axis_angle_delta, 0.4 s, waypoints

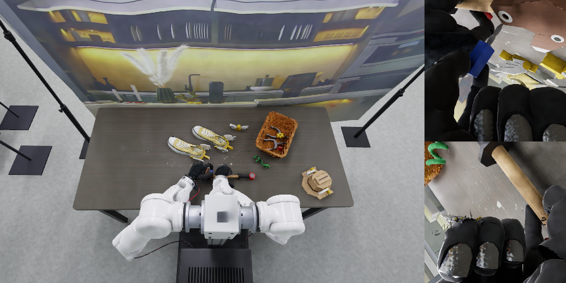R 317 -59 16, -1 -19 -98, -100 3 1, 11, tips 12 -146 198, 10 -158 188, 2 -128 109, 15 -127 98, 24 -125 89. L 318 20 99, -4 -94 -33, 99 0 -10, 12, tips -7 150 186, -2 162 181, -18 123 105, -6 123 92, 0 126 80. Camera -151 42 1347, 47 -2 -88, 0 -100 2

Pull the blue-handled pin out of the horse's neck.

right rotation: 0.11 0.82 -0.57 0.1; gripper: 0.0; thumb: -0.1 -0.1 0.0; index: 0.0 0.0 0.0; little: 0.0 0.0 0.0
left position: 2.3 8.6 0.8; rotation: 0.99 0.05 0.12 26.8; gripper: 0.0; thumb: 0.0 0.0 0.0; index: 0.0 0.0 0.0; ring: 0.0 0.0 0.0; little: 0.0 0.0 0.0
